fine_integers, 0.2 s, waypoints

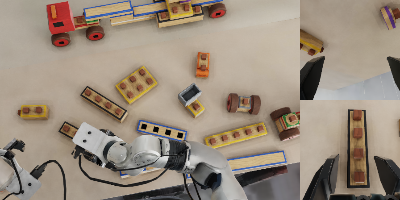R 264 143 53, 39 54 -75, 84 -54 4, 47. L 234 328 112, 31 24 -92, -66 75 -3, 80. Camera 70 17 929, 31 -3 -95, -10 -100 0
26382,14275,5255,-23434,-13052,-9234,4676,23389,32817,11159,-9740,25732,1603,7966

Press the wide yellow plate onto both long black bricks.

27040,13233,6310,-23349,-12553,-9457,4752,23798,32272,11502,-9762,25725,1594,7958
